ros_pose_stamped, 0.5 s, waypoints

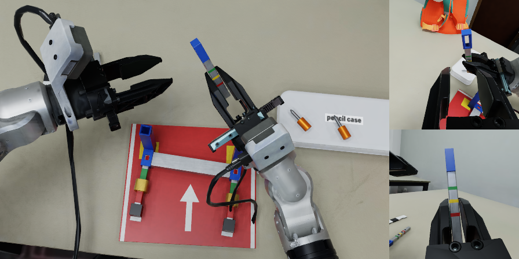R 363 6 175, 62 72 32, 69 -69 23, 10. L 338 73 205, 60 -79 -12, -77 -61 18, 31. Camera 99 -29 689, 34 8 -94, 23 -97 0
right_pose: {position: {x: 0.3630, y: 0.0058, z: 0.1750}, orientation: {x: -0.497, y: -0.307, z: -0.774, w: 0.246}}
right_gripper: {position: 0.0100}
left_pose: {position: {x: 0.3376, y: 0.0734, z: 0.2051}, orientation: {x: 0.696, y: -0.270, z: 0.566, w: 0.350}}
left_gripper: {position: 0.0313}

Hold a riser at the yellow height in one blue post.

right_pose: {position: {x: 0.3605, y: 0.0088, z: 0.1748}, orientation: {x: -0.495, y: -0.306, z: -0.773, w: 0.251}}
right_gripper: {position: 0.0000}
left_pose: {position: {x: 0.3455, y: 0.0601, z: 0.2263}, orientation: {x: 0.687, y: -0.163, z: 0.563, w: 0.429}}
left_gripper: {position: 0.0314}
